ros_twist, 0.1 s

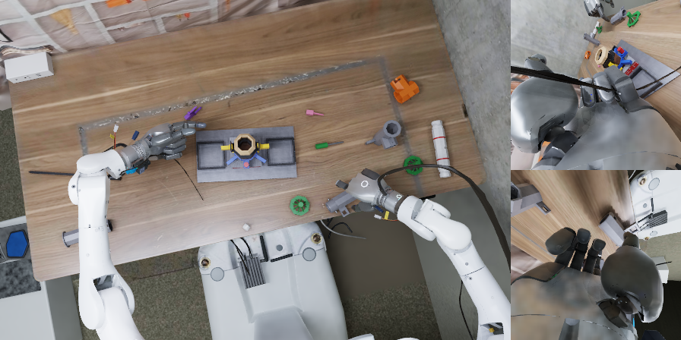R 367 -291 75, 0 0 -100, -95 -32 0, 60, tips -58 -124 241, -56 -199 240, -11 -127 172, 11 -127 167, 23 -134 139. L 602 113 256, -35 -93 14, 34 -27 -90, 77, tips -84 122 219, -85 215 219, -32 148 127, -13 151 125, 2 166 111. Camera 290 20 1384, 16 -3 -99, -21 -98 0

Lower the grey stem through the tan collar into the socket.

right_twist: {linear: {x: 0.008, y: -0.007, z: -0.061}, angular: {x: 0.00, y: 0.00, z: 0.00}}
right_gripper: {position: 0.061}
right_thumb: {thumb_x: 0.000, thumb_y: 0.000, thumb_z: 0.000}
right_index: {index_x: 0.000, index_y: 0.000, index_z: 0.000}
right_middle: {middle_x: 0.000, middle_y: 0.000, middle_z: 0.000}
right_ring: {ring_x: 0.000, ring_y: 0.000, ring_z: 0.000}
right_little: {little_x: 0.000, little_y: 0.000, little_z: 0.000}
left_twist: {linear: {x: 0.000, y: 0.000, z: 0.000}, angular: {x: 0.00, y: 0.00, z: 0.00}}
left_gripper: {position: 0.079}
left_thumb: {thumb_x: 0.000, thumb_y: 0.000, thumb_z: 0.000}
left_index: {index_x: 0.000, index_y: 0.000, index_z: 0.000}
left_middle: {middle_x: 0.000, middle_y: 0.000, middle_z: 0.000}
left_ring: {ring_x: 0.000, ring_y: 0.000, ring_z: 0.000}
left_little: {little_x: 0.000, little_y: 0.000, little_z: 0.000}
